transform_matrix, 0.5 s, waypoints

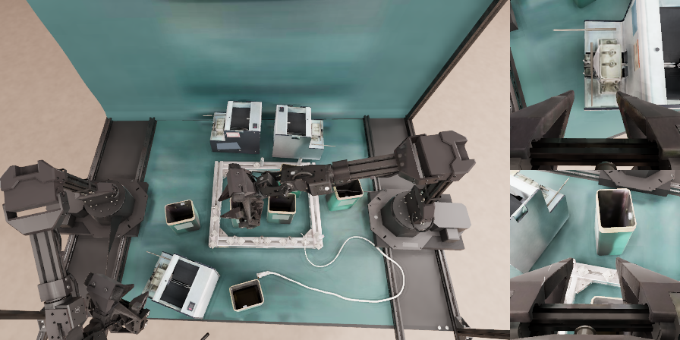R -47 94 209, -15 78 -60, 98 20 2, 42. L -260 303 141, 60 -27 -76, -32 -94 8, 42. Camera -315 4 979, 45 1 -89, 4 -100 1
right matrix: -0.131 0.980 -0.148 -0.047 0.590 0.197 0.783 0.094 0.796 0.015 -0.604 0.209; gripper: 0.042
left matrix: 0.736 -0.319 0.597 -0.260 -0.192 -0.944 -0.267 0.303 0.649 0.082 -0.756 0.141; gripper: 0.042

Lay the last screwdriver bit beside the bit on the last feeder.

right matrix: -0.129 0.980 -0.149 -0.047 0.600 0.196 0.776 0.094 0.790 0.011 -0.613 0.203
left matrix: 0.741 -0.323 0.588 -0.261 -0.192 -0.942 -0.276 0.302 0.643 0.092 -0.760 0.145
